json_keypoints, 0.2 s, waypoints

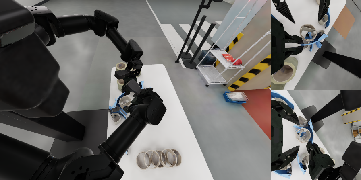R 379 27 142, -50 40 -77, 62 79 0, 95. L 354 112 112, -36 -25 -90, -58 82 0, 5. Camera 403 -301 717, 5 60 -80, 100 -7 0
{"right": {"points": [439.6, -20.1, 233.9, 343.8, -17.6, 141.7, 414.5, 72.6, 141.8]}, "left": {"points": [396.5, 142.3, 220.0, 346.2, 122.8, 112.1, 361.0, 102.1, 112.0]}}

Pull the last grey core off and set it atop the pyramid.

{"right": {"points": [429.4, -9.7, 215.6, 334.0, -7.1, 123.0, 404.8, 83.1, 123.6]}, "left": {"points": [396.5, 142.4, 220.1, 347.8, 120.5, 112.1, 359.4, 104.2, 112.0]}}
